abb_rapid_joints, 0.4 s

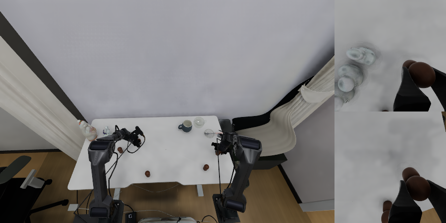R joints -17 124 -62 1 33 12, 329 -399 84, -2 0 -100, -49 -87 1, 35. L joints -2 131 -76 -33 29 78, 437 208 90, 21 -30 -93, -80 -60 1, 34. Camera -54 11 1057, 63 -3 -78, -5 -100 1
T_ROB_R: MoveAbsJ [-17.4,124.5,-62.4,1.2,33.1,12.1], vmax, fine, tool0;
T_ROB_R: g_MoveTo 34.6;
T_ROB_L: MoveAbsJ [-2.5,130.8,-75.7,-33.5,28.8,77.5], vmax, fine, tool0;
T_ROB_L: g_MoveTo 34.1;

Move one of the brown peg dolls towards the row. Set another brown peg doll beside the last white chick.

T_ROB_R: MoveAbsJ [-6.8,123.5,-61.4,1.4,34.1,22.2], vmax, fine, tool0;
T_ROB_R: g_MoveTo 0.0;
T_ROB_L: MoveAbsJ [-2.4,139.2,-93.5,-27.4,42.0,78.3], vmax, fine, tool0;
T_ROB_L: g_MoveTo 0.0;
